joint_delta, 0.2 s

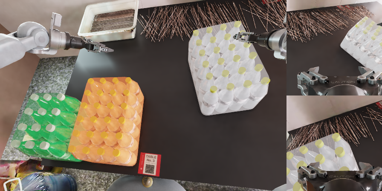R joints 10 44 -64 32 102 -24 -25, 749 -467 226, 70 25 -67, 1 -94 -34, 101. L joints 149 49 -96 -66 -99 26 28, 669 124 309, 35 -66 -67, -64 -69 34, 101. Camera 154 -211 858, 43 23 -87, 11 -97 -21

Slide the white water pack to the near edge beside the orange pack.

R496501504522506504504500 L500500500500500500500501
